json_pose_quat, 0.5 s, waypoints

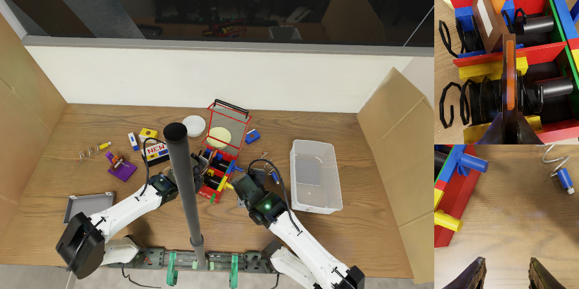R 212 -165 187, 56 -5 -82, -7 -100 1, 33. L 286 33 149, 55 -36 -75, -55 -83 0, 9. Camera -112 -36 1008, 54 0 -84, 3 -100 2
{"right": {"position": [0.212, -0.165, 0.187], "rotation": [0.016, 0.954, -0.030, 0.296], "gripper": 0.033}, "left": {"position": [0.286, 0.033, 0.149], "rotation": [0.100, 0.896, -0.269, 0.340], "gripper": 0.009}}

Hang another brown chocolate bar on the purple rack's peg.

{"right": {"rotation": [0.016, 0.954, -0.031, 0.297], "gripper": 0.034}, "left": {"position": [0.293, 0.172, 0.147], "rotation": [0.098, 0.893, -0.244, 0.365], "gripper": 0.000}}
